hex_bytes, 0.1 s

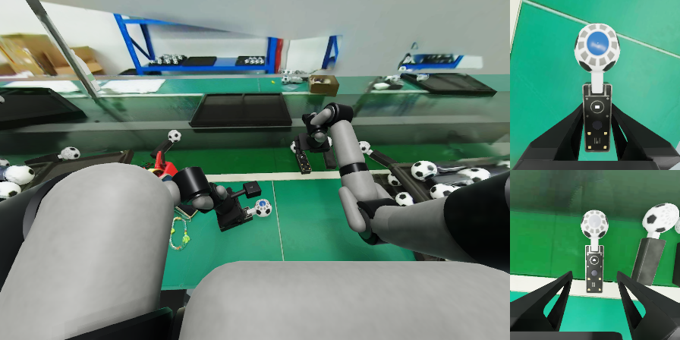R 203 458 552, -4 90 44, 99 -1 12, 70. L -52 513 294, 36 93 13, 36 -1 -93, 39. Base. Camera 541, 0 72 70, 100 0 0

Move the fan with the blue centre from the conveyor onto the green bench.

8008008008008008003207FB7FF800800800800499800800800
